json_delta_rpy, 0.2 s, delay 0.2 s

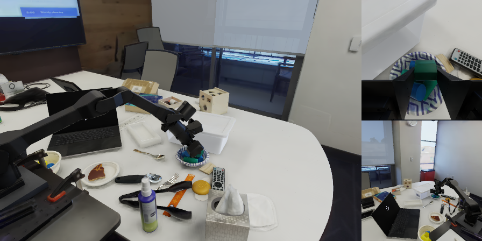R 575 -290 68, 46 -37 -80, -62 -78 0, 37. Camera -146 -633 616, 77 45 -45, 51 -86 0

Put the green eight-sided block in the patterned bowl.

{"arm": {"position": {"x": 0.5, "y": -0.2, "z": -0.7}, "rotation": {"roll": -0.1, "pitch": -0.1, "yaw": -0.4}, "grip": 0.59}}
